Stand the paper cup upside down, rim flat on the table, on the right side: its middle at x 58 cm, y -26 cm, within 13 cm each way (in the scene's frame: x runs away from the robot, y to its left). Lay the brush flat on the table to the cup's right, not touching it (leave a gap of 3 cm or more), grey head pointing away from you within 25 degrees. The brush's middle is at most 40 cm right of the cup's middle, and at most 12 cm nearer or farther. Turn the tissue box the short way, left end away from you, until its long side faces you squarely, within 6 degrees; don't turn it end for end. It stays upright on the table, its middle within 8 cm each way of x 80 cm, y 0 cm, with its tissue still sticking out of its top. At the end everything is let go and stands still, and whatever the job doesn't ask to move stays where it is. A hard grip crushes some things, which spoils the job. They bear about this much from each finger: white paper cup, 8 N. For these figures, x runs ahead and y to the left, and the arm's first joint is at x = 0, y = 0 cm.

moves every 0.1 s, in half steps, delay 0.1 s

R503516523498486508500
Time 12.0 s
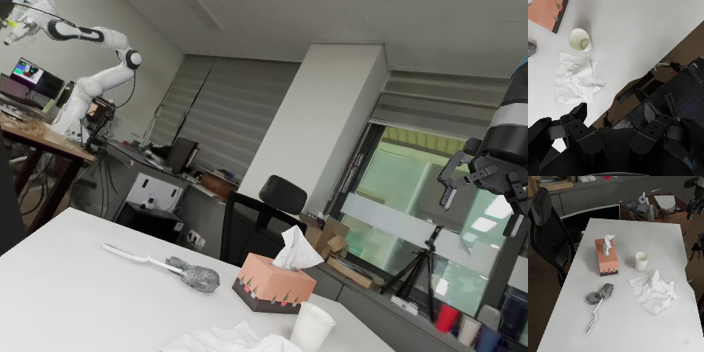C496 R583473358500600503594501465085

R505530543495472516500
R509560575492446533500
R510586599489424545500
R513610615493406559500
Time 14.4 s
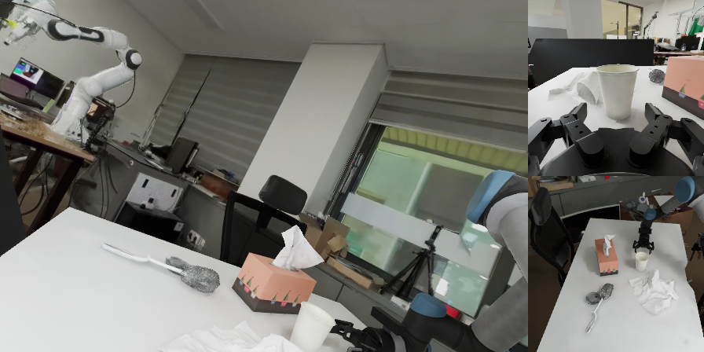C496 R578561417408514463463501593085

R489516496
R493508496
R495504497
R497502498
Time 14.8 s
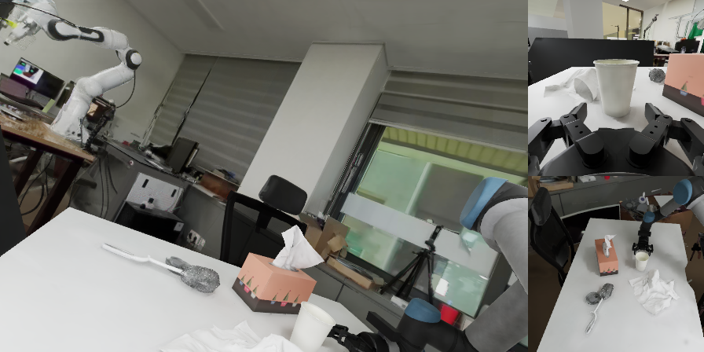C496 R576564417408512463463500593085

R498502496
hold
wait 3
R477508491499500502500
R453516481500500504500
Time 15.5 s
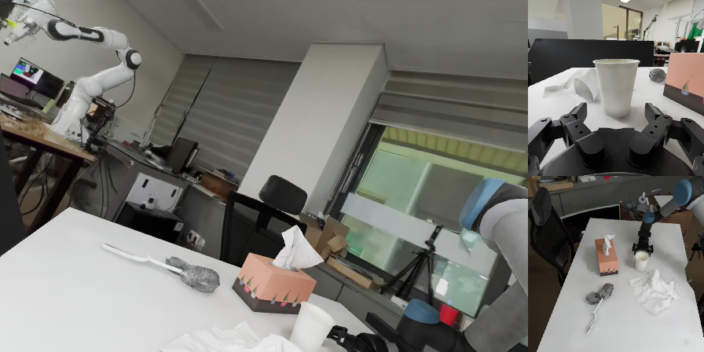C496 R576564417408512463463501593085

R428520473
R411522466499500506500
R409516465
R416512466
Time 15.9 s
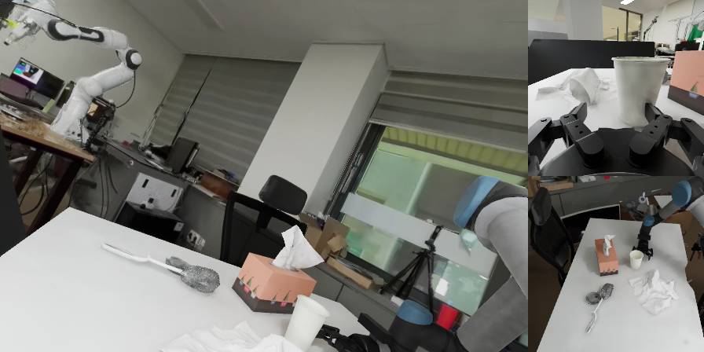C496 R568566414407510463463500593085

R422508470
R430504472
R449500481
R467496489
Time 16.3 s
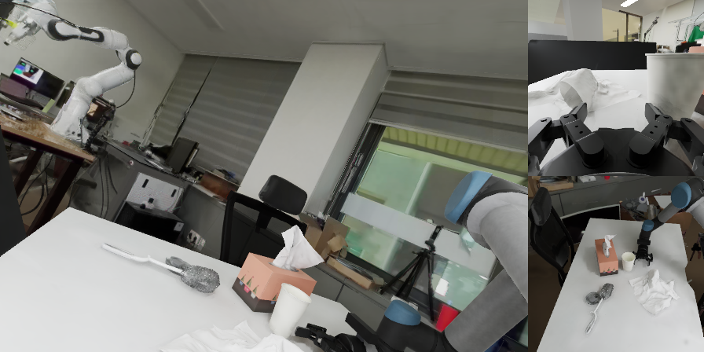C496 R559568410407508463463501593085

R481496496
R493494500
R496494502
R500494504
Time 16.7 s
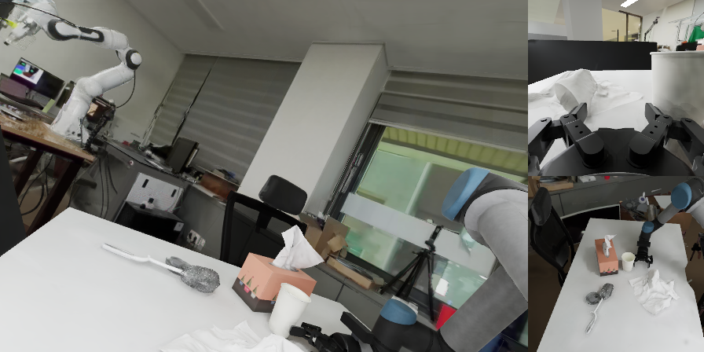C496 R556568408407508463463501593085

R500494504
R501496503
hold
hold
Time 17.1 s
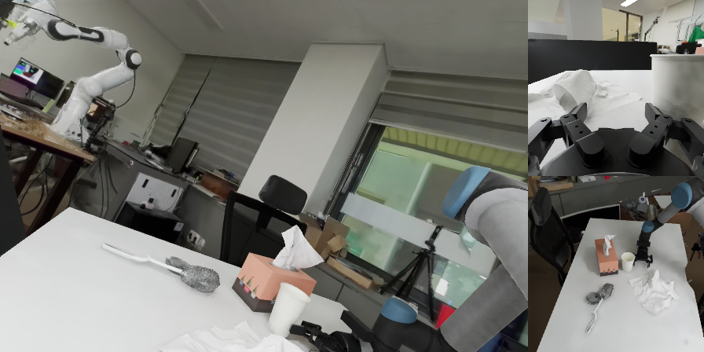C496 R555568409407508463463500593085

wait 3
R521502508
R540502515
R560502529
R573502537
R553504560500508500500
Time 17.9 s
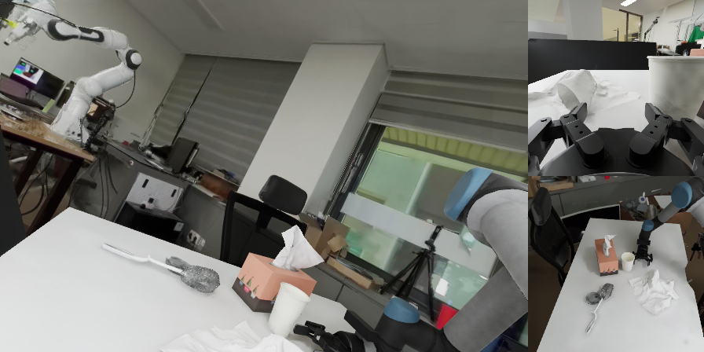C496 R559567410407509463463500593085

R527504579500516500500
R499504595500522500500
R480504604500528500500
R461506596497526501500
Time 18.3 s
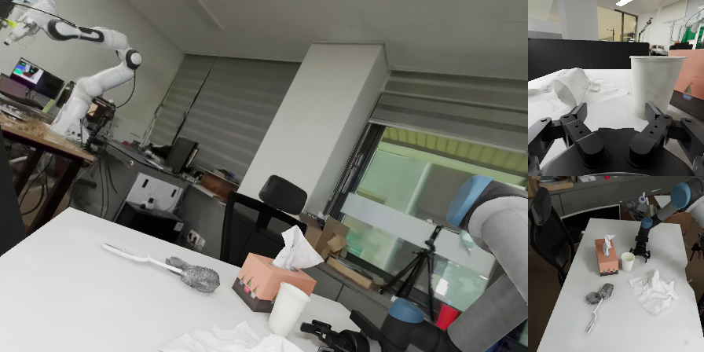C496 R563567419406509468468500595085

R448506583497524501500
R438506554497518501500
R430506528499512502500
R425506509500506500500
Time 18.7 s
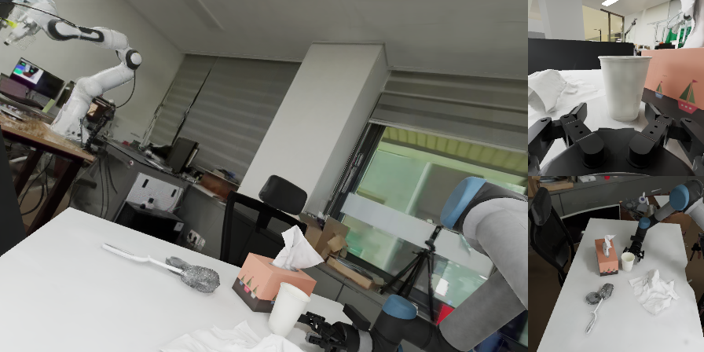C496 R558567429403509478478500598085

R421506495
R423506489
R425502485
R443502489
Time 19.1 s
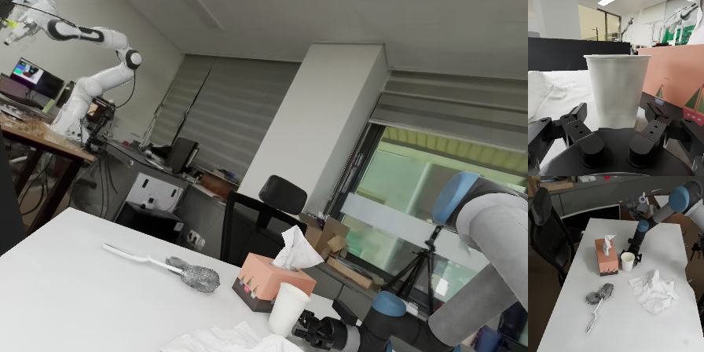C496 R549567429402509480480500598085

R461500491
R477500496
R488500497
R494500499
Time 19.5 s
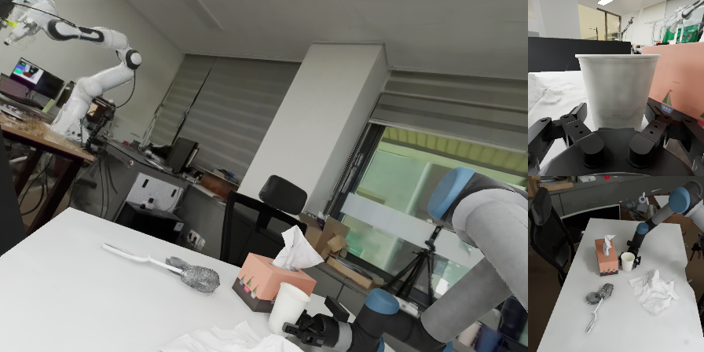C496 R543568428402509480480500598085

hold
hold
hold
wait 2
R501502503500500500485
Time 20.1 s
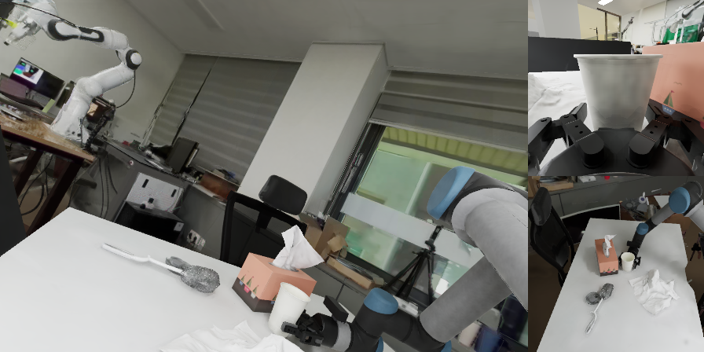C496 R543568428402509480480500598085

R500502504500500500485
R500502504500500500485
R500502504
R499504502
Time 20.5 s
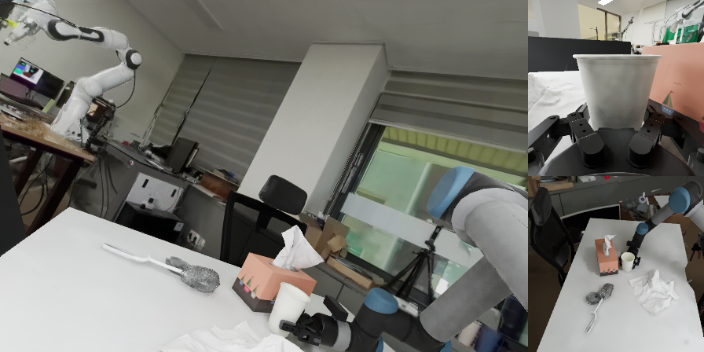C496 R543567428402509480480500598071

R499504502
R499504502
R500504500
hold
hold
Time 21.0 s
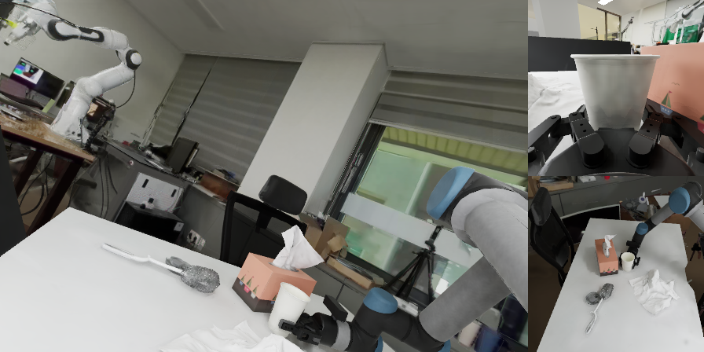C496 R543568429402509480480500598070

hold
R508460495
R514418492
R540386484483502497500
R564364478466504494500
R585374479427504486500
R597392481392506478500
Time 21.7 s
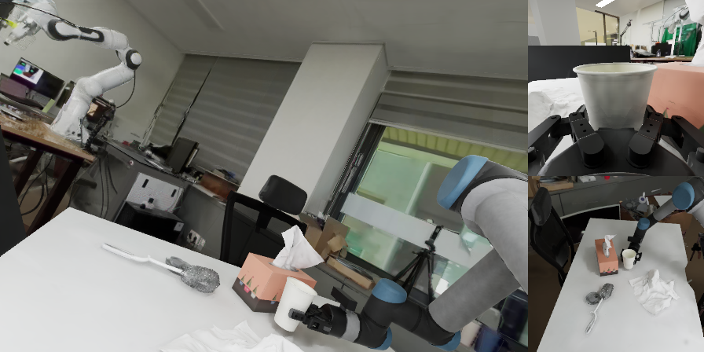C496 R546557427402508480480507598070

R603416487364506470500
R605434493347506467500
R605450500339506462500
R605460507335506460500
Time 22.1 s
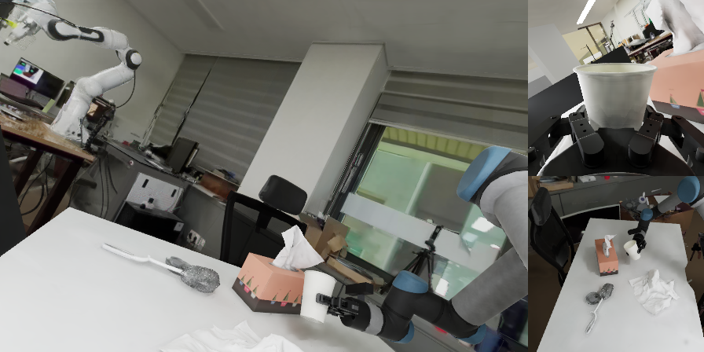C496 R558547426403508478486557581070

R606468514335504457500
R605474519335504457500
R605484523334504454500
R606490526335504453500
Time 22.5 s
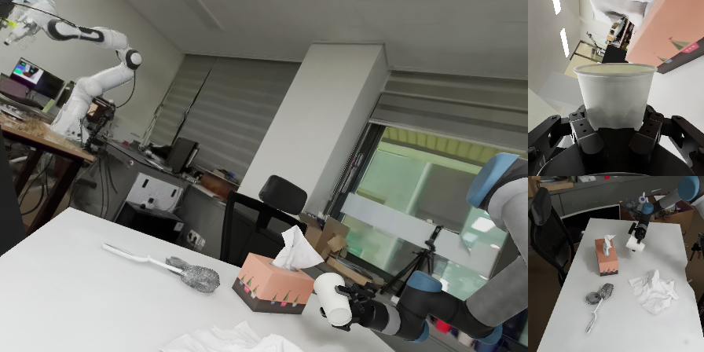C496 R570543427404508474501597525070

R606496529334504450500
R609500532335504448500
R609506535335504448500
R612512539336502446500
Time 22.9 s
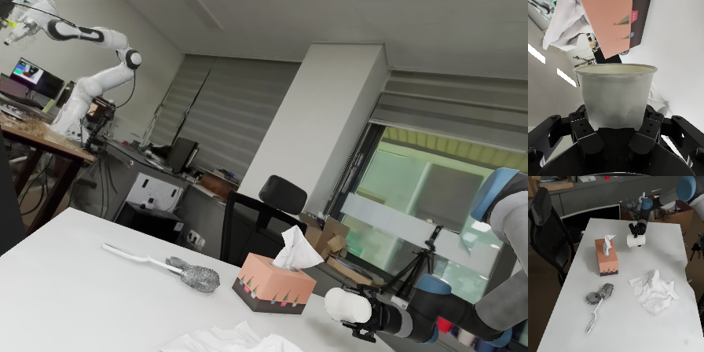C496 R583542431405508470520588458070

R611520541341502447500
R609526540346502445500
R597530532376500454500
R584534527403500463500
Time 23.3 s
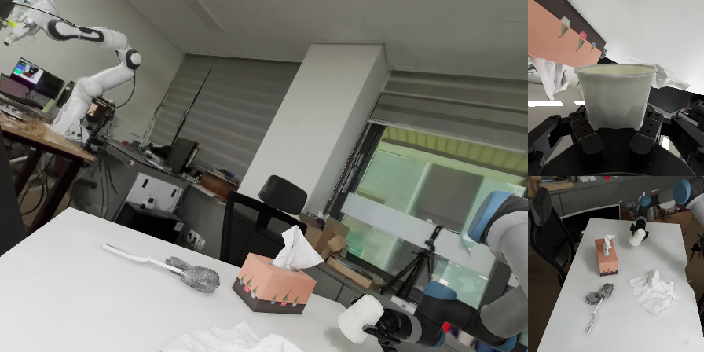C496 R596545435406507466534537413070

R560526517437500476500
R539518509463500485500
R523510504479500492500
R513504501490500497500
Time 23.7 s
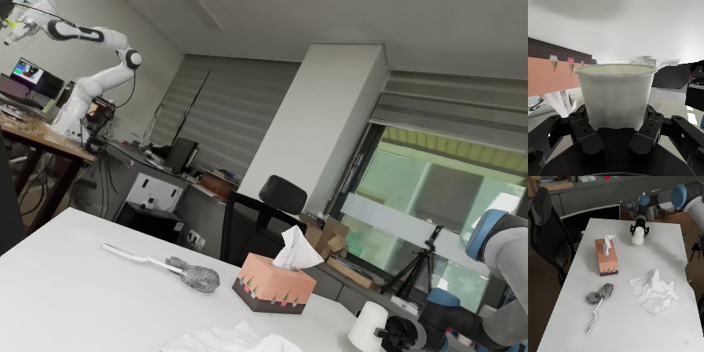C496 R603548438407507464537503407070

R507502500
R504500500
hold
hold
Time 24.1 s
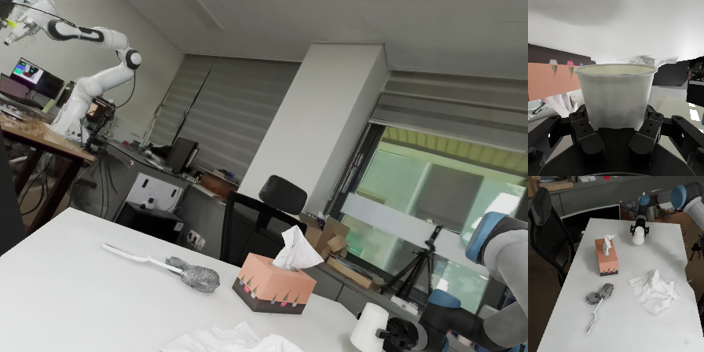C496 R604548438407507463537500407070

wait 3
R500520500
R500542500
R500554500
R500560500
R500554500
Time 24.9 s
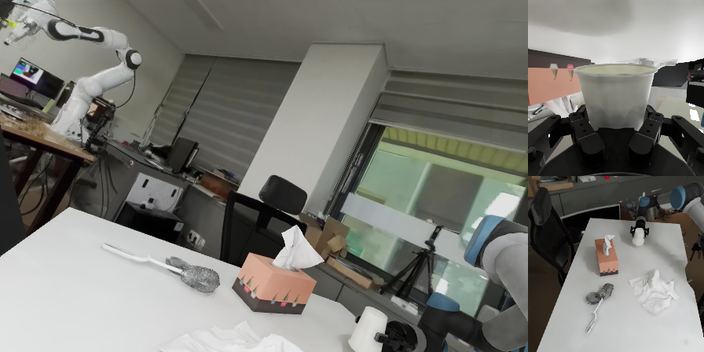C496 R605552438407507463537500407070

R500548500
R500534500
R500522500
R503512502500500500515
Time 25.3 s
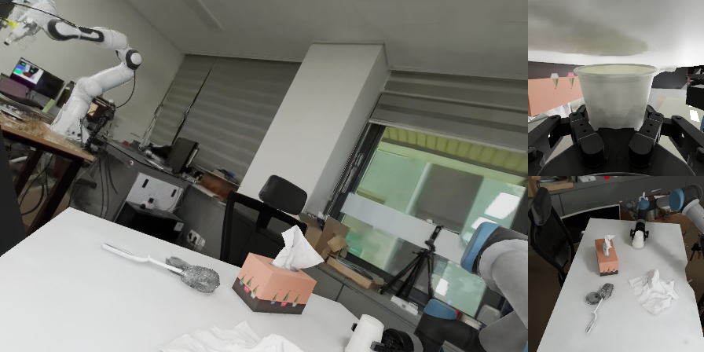C496 R605558438407507463537500407070

R507506504500500500515
R507504504500500500515
R505500503500500500515
hold
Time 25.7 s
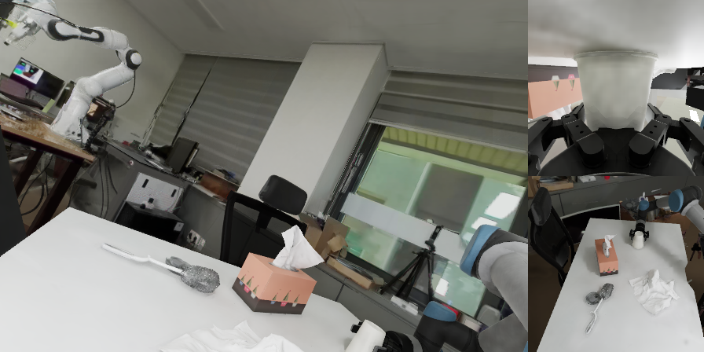C496 R605559438407507463537500407084

hold
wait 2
R504462500
R510426503
R510380503516492493500
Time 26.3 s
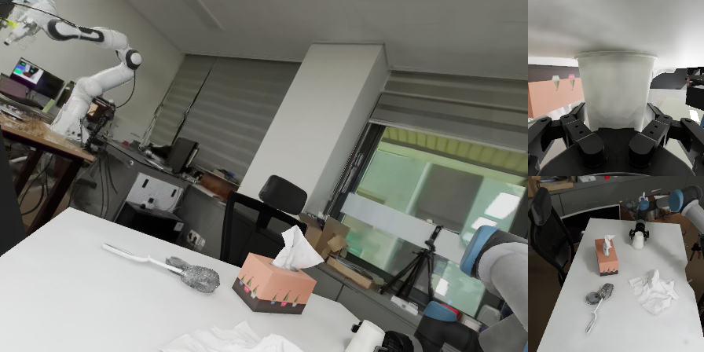C496 R606558439407507463537500407085

R510342503529484487500
R498344496557470476500
R486354492579458466500
R472384485597450458500
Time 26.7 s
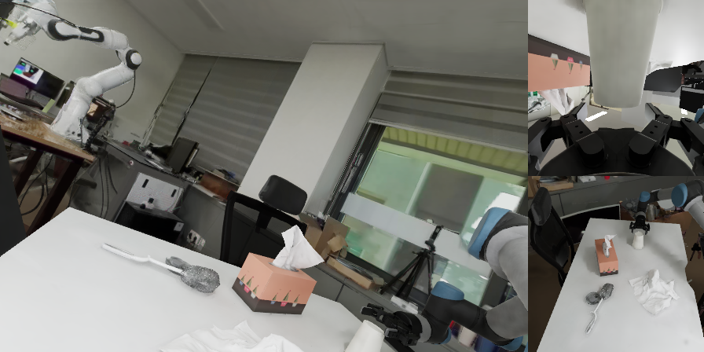C496 R607543439410515459542508410085

R462410482607444454500
R451436480613440451500
R445456479614438449500
R437474476616438450500
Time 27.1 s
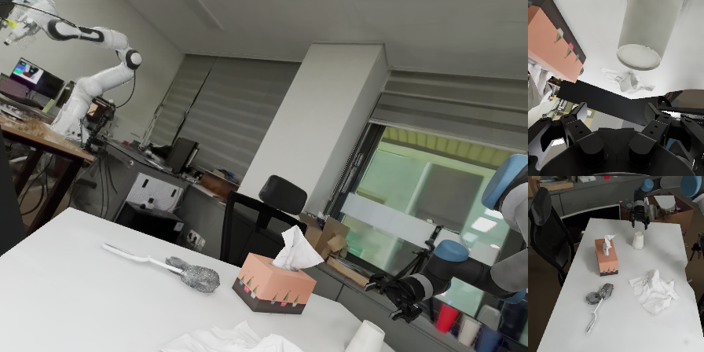C496 R603532437426549455564533431085

R430484477616438450500
R420498473616438450500
R412508471616438450500
R402522469616438450500
